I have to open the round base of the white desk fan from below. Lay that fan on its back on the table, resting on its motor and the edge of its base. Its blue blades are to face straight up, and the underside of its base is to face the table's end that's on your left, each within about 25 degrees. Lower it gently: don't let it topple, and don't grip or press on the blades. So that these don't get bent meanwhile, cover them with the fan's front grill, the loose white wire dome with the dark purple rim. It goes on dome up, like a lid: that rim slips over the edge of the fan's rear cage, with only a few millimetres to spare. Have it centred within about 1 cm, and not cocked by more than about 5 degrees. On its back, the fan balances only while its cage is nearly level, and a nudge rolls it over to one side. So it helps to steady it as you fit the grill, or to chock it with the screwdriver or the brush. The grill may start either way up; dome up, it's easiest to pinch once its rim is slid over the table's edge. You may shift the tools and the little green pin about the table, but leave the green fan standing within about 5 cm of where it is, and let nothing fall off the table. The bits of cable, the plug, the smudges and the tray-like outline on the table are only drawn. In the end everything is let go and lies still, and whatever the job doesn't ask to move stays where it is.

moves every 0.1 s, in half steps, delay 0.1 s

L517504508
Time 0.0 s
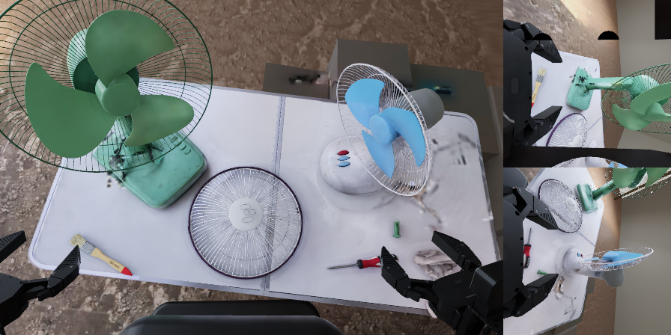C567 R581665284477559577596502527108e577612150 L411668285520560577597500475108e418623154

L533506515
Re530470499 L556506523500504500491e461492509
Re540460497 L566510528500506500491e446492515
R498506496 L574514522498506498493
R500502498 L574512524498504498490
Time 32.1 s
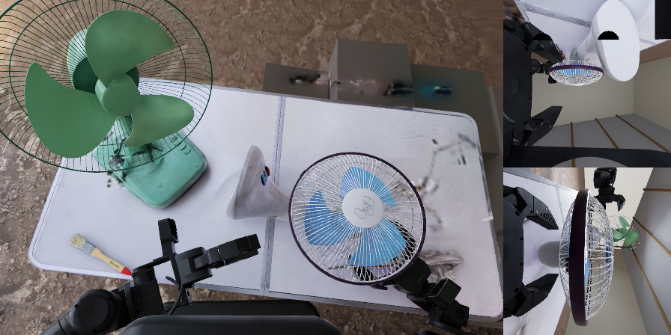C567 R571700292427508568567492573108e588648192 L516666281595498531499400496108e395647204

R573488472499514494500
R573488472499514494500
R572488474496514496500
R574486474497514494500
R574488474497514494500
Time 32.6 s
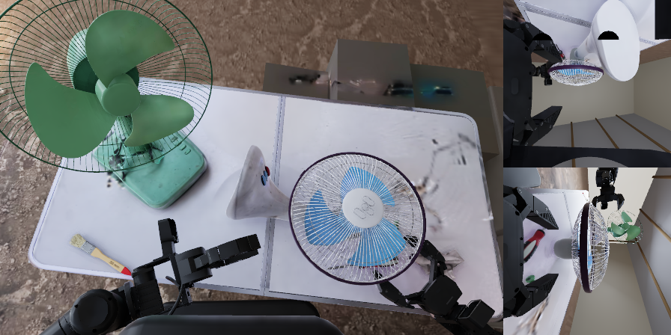C567 R586699283433514573573492568108e592642185 L516666281595498531499400496108e395647204

R568488478498514496500
R562488481498512496500
R541490489500508496500
R543460488502506498500e508478477
R554428479
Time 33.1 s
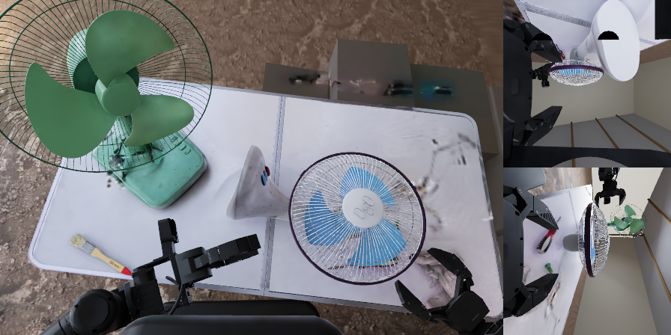C567 R598697277439519577577492563108e595638181 L516666281595498531499400496108e395647204

R543446486
R518478498
R508490505
R509492507
R511492507
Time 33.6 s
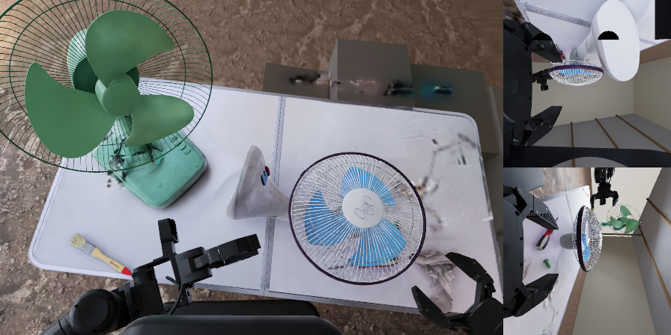C567 R603690274440518577578492563108e597633176 L516666281595498531499400496108e395647204

R511492507
R509490507
R509490507
R509490507
R511492507
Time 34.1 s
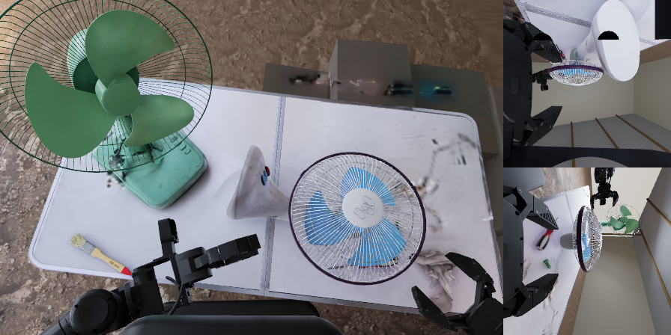C567 R603690274439519577578492563108e597633176 L516666281595498531499400496108e395647204

R511492507
R511492507
R509490509
R509490509
R509490509
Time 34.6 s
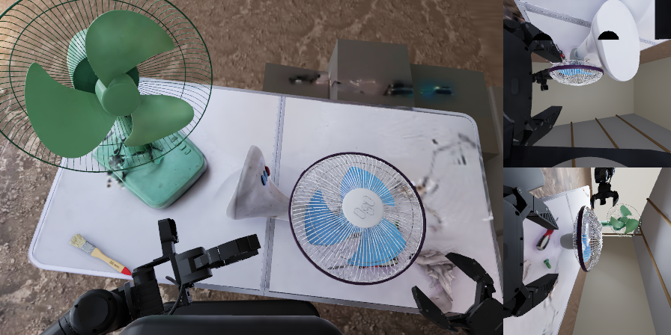C567 R603691274440519577578492563108e597633176 L516666281595498531499400496108e395647204

R509490507
R509490507
R511492507
R511492507
R511492507
R509490507
R509490509
R509490509
R509492507
done
